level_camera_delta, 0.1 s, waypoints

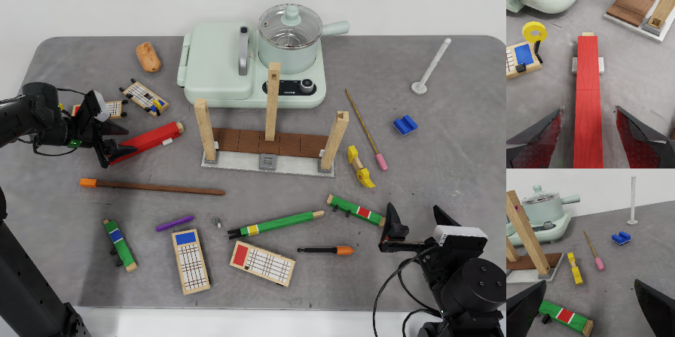R 298 590 241, -6 24 97, 98 18 1, 91. L -295 657 442, 62 71 33, 48 -1 -88, 50. Camera 702, 0 87 49, 100 0 0

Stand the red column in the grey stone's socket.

L524526515501500499499
